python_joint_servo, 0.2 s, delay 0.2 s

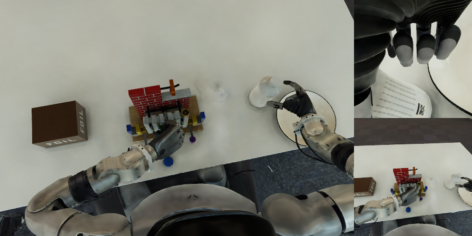R joints -57 -90 114 1 73 -16 -25, 309 -288 84, 50 66 -56, -71 68 16, 80, tips -16 -46 140, -16 -144 133, 3 -76 82, 19 -75 79, 34 -83 75. L joints -16 55 -55 -41 98 -11 -20, 230 40 95, 72 10 -69, 12 -99 -1, 42, tips -13 70 134, -13 125 132, 1 81 78, 15 83 79, 31 83 74. Camera 83 26 718, 28 -2 -96, -8 -100 0
right.servo_j([-0.989, -1.563, 1.993, 0.024, 1.281, -0.279, -0.431])
right.gripper.move(0.080)
right.move_thumb(-0.016, -0.046, 0.140)
right.move_index(-0.016, -0.144, 0.133)
right.move_middle(0.003, -0.076, 0.082)
right.move_ring(0.019, -0.075, 0.079)
right.move_little(0.034, -0.083, 0.075)
left.servo_j([-0.279, 0.958, -0.955, -0.721, 1.711, -0.185, -0.351])
left.gripper.move(0.042)
left.move_thumb(-0.013, 0.070, 0.134)
left.move_index(-0.013, 0.125, 0.132)
left.move_middle(0.001, 0.081, 0.078)
left.move_ring(0.015, 0.083, 0.079)
left.move_little(0.031, 0.083, 0.074)

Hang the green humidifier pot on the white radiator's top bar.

right.servo_j([-0.966, -1.406, 1.982, 0.096, 1.315, -0.264, -0.508])
right.gripper.move(0.046)
right.move_thumb(-0.012, -0.056, 0.140)
right.move_index(-0.012, -0.131, 0.137)
left.servo_j([-0.255, 0.992, -0.937, -0.788, 1.682, -0.168, -0.379])
left.gripper.move(0.058)
left.move_thumb(-0.014, 0.066, 0.135)
left.move_index(-0.014, 0.130, 0.132)
